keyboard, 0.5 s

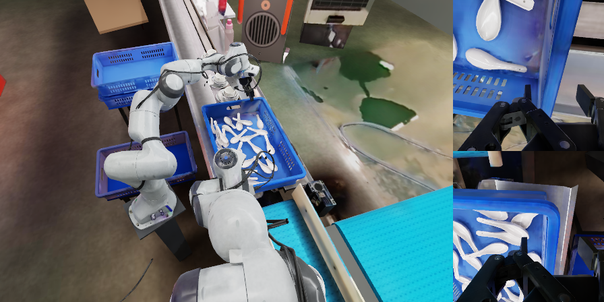R 15 884 473, 5 96 29, -96 12 -24, 64. L 148 951 1097, 28 96 -7, -33 17 93, 59. Camera 1051, 0 81 59, 100 0 0

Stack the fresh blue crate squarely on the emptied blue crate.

R> a7 f10 w7 q2 x1 L> d4 f8 w8
